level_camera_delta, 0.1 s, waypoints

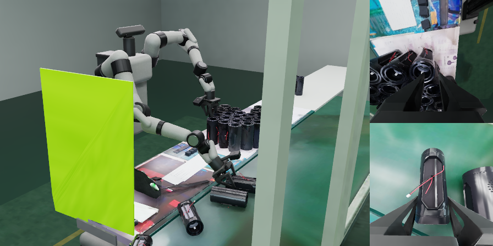R 206 798 1455, 67 72 -19, -27 0 -96, 63. L 131 667 1962, 2 100 0, -72 1 69, 32. Camera 828, 0 34 94, 100 0 0

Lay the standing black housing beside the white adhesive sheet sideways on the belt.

R503503503500498498459 L500511502501499502501
